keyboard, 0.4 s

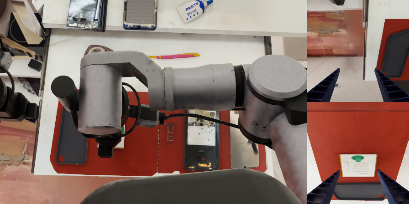R -100 799 154, 1 100 0, -1 0 -100, 83. L -310 756 167, 0 100 0, 100 0 -3, 78. Camera 833, 0 96 26, 100 0 0

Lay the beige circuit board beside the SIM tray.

R> d1 r10 x20
